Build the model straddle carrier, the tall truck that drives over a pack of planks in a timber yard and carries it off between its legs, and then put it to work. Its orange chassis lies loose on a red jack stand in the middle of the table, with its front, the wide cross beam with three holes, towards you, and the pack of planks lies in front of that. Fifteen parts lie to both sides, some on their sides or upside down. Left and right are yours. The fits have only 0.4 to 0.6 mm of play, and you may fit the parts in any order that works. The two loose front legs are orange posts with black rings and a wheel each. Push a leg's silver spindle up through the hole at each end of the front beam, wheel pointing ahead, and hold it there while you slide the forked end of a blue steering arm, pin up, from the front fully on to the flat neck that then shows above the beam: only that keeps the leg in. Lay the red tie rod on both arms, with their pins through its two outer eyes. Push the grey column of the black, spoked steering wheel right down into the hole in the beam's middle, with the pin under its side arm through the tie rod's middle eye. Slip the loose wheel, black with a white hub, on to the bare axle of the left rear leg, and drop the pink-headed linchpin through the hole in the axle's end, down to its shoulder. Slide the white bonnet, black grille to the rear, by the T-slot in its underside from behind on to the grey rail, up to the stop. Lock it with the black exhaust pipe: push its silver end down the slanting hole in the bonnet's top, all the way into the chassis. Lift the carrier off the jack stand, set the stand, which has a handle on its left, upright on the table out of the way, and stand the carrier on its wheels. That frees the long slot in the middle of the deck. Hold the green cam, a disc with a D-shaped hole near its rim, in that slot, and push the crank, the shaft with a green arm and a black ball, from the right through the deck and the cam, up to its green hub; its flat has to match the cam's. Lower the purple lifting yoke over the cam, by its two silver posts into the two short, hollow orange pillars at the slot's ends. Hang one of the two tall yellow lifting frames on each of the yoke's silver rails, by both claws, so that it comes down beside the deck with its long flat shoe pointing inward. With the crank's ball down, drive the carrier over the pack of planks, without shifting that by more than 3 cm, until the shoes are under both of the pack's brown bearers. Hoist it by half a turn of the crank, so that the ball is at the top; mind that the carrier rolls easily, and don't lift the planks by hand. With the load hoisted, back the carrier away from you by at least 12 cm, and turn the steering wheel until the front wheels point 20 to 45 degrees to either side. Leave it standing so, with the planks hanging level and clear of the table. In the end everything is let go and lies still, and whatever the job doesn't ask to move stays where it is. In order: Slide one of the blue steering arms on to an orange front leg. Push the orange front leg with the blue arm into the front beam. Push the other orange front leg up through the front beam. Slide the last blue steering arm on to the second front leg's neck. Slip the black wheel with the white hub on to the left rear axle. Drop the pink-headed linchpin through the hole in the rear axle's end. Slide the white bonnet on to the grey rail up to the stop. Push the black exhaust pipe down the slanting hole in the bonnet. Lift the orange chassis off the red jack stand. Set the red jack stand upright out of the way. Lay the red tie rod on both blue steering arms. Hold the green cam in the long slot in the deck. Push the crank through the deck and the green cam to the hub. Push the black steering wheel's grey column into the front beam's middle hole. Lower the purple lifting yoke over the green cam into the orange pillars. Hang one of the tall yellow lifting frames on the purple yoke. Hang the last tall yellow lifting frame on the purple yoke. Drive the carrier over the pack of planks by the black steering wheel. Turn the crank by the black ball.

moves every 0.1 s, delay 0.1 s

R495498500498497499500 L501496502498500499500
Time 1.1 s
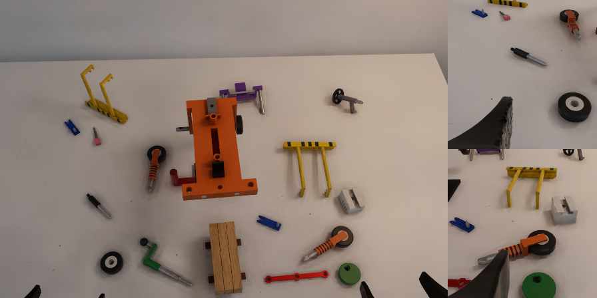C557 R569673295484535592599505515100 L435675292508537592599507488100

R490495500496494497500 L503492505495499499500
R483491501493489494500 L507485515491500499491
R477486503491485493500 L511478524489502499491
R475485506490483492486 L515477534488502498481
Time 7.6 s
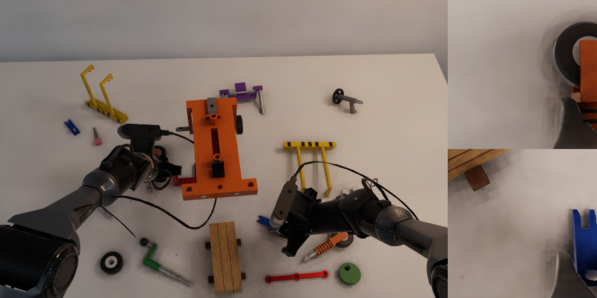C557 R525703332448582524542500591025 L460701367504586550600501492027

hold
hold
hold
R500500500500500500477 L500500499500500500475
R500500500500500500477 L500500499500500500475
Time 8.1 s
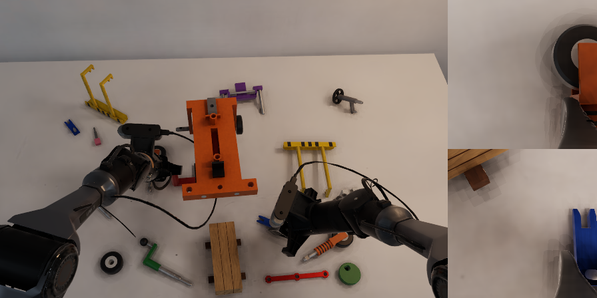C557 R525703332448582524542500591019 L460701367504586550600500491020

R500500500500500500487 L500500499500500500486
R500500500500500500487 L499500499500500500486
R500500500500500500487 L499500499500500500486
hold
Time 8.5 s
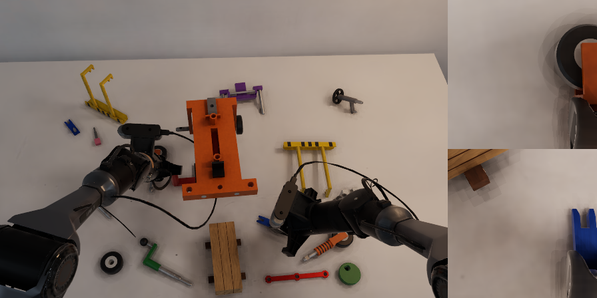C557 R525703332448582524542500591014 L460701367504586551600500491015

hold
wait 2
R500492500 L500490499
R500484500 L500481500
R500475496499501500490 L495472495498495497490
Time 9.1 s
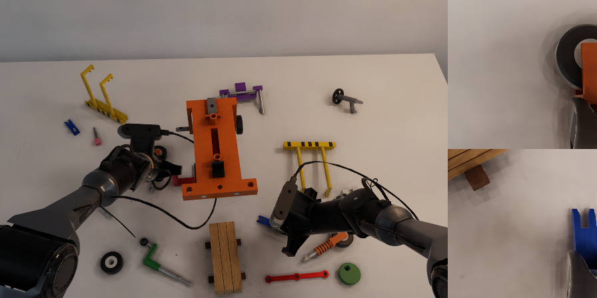C557 R525702332448582524542500591014 L460701366504586550600500491015

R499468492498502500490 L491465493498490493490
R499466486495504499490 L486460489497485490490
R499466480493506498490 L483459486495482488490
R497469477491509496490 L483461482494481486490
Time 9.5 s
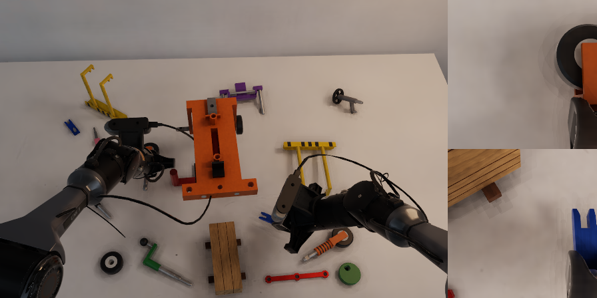C557 R526694330450583523544502590014 L456692363504588548600494502009

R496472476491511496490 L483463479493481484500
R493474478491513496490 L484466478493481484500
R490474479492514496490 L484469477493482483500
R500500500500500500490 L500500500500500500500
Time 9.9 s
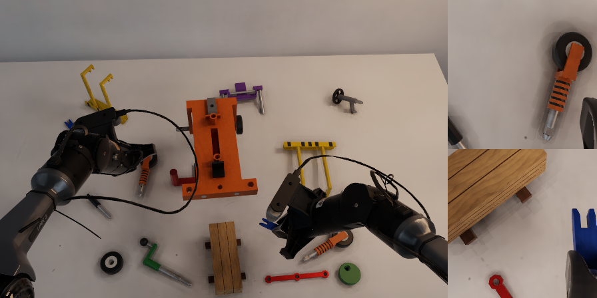C557 R524685322457588519554508584014 L450680357509589544595479523000

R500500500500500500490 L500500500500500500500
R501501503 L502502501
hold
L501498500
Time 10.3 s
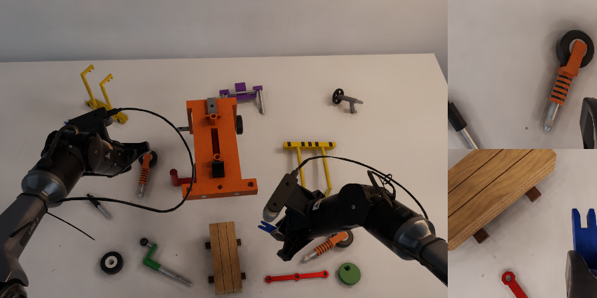C557 R524684321458589517554510584014 L449679357509589544594477526000

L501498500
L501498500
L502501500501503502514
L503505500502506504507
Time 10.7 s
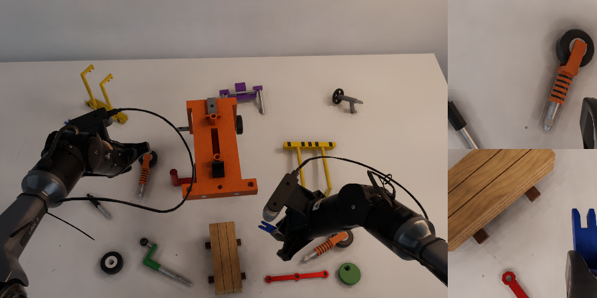C557 R524684321458589517555510583014 L450679356510589544594477526002

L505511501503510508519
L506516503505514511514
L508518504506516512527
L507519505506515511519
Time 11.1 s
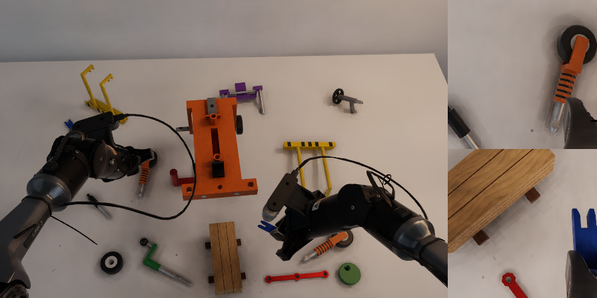C557 R524684321458589518555510583014 L450682356508589545597483517026

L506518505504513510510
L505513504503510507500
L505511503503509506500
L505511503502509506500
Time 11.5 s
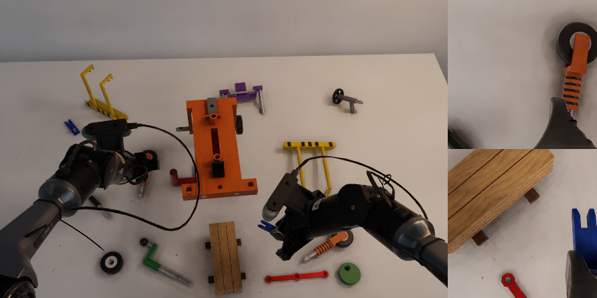C557 R524684321458589518555509583014 L452686357506588548599491505040

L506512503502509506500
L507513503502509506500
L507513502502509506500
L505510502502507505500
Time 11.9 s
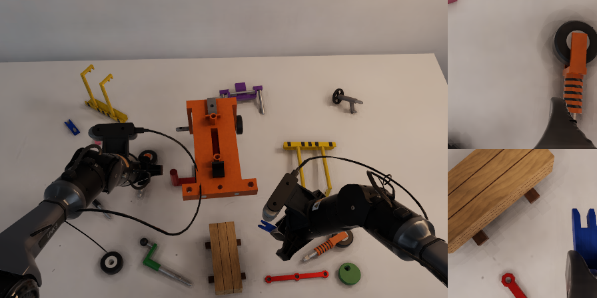C557 R524684321458589518555509583014 L453688357505587549600496497040

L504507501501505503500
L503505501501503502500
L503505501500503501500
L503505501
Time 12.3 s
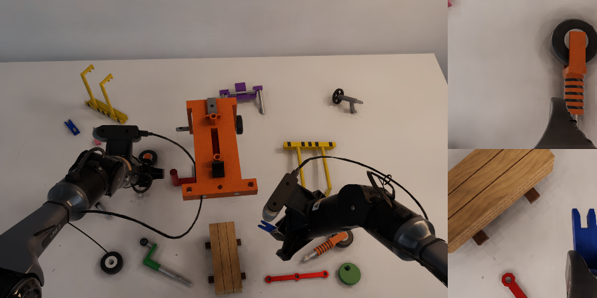C557 R524684321458589518555509583014 L453689357505586550600498494040

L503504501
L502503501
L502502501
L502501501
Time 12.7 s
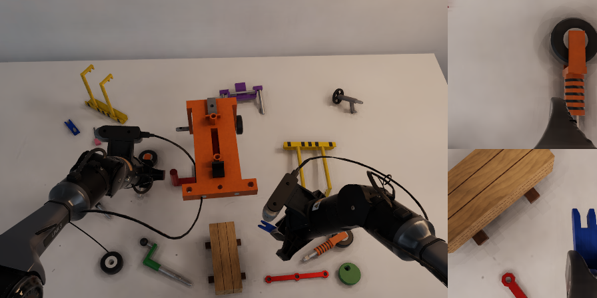C557 R524684321458589518555509583014 L453690358505587550600499492040

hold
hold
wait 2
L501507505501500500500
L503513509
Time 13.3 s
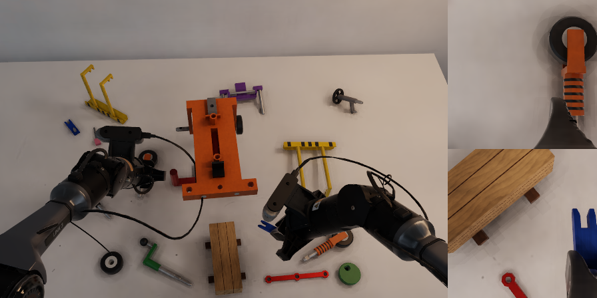C557 R524684321458589518555509583014 L454691358505587550600499491040

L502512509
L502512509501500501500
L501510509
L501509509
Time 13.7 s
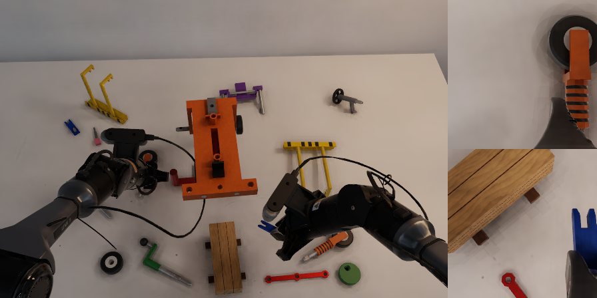C557 R524684321458589518555509583014 L454696360505587550600499491040

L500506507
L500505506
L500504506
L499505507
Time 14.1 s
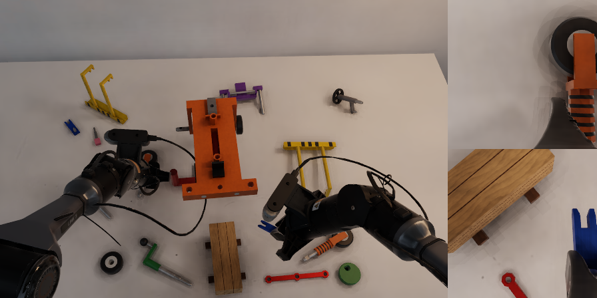C557 R524684321458589518555509583014 L455699362505587550600500491040

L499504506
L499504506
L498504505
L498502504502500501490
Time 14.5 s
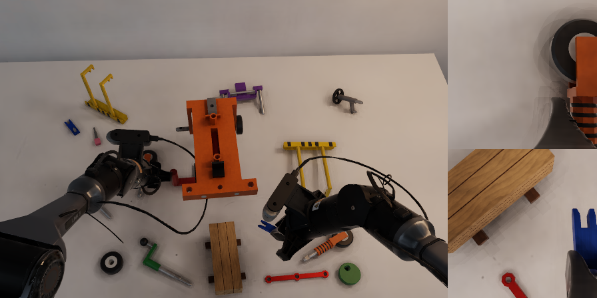C557 R524684321458589518555509583014 L455701363505587550600500491040

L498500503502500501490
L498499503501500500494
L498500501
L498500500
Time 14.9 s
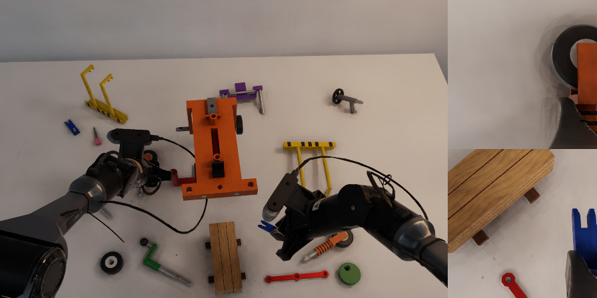C557 R524684321458589518555509583014 L455701364505586551600500490031

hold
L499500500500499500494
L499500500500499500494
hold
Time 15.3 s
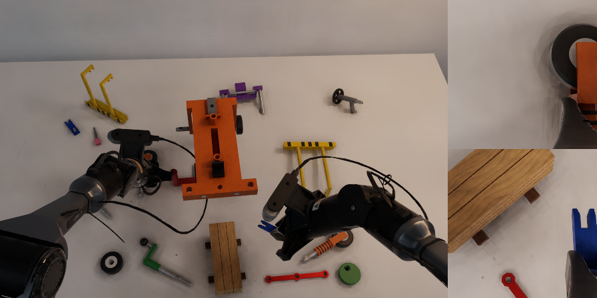C557 R524684321458589518555509583014 L455701364505586551600500490027

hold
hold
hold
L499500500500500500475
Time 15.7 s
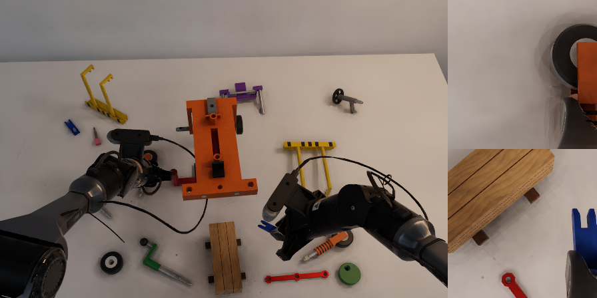C557 R524684321458589518555509583014 L455701364505586551600500491026

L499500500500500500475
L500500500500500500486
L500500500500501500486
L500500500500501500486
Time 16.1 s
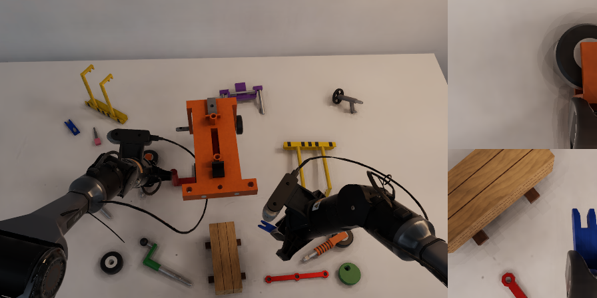C557 R524684321458589518555509583014 L455701364505586551600500491015

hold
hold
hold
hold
